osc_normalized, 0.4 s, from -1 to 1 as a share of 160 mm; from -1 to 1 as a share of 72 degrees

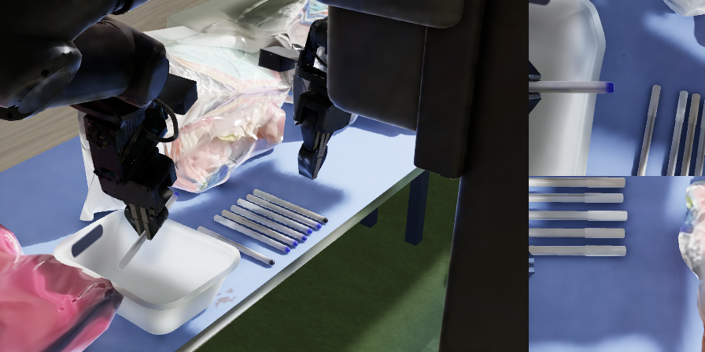R 163 -82 67, 9 21 -97, 1 -98 -21, 0. L 203 232 106, 16 -27 -95, -97 -22 -10, 8. Camera -499 881 724, 53 -68 -50, -79 -62 0

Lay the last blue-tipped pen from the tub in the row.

[0.014, -0.027, -0.004, -0.005, -0.003, -0.003, 1.00, 0.002, -0.008, 0.006, 0.086, -0.166, -0.576, 1.00]
